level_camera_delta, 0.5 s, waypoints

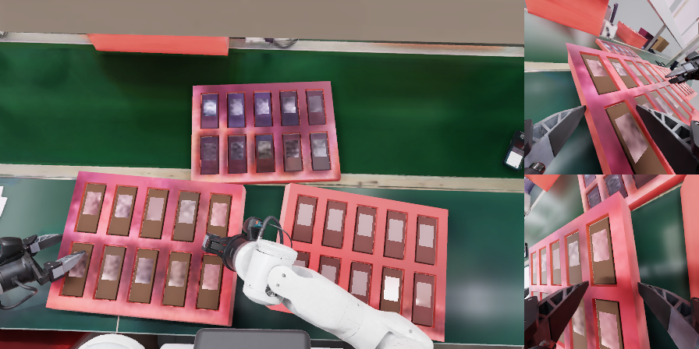R -87 964 163, -40 85 34, 86 48 -18, 80. L -449 970 164, 69 51 50, 72 -44 -54, 80. Camera 1067, 0 94 34, 100 0 0

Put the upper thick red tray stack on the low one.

R571442516502497505500 L590443520501503498500
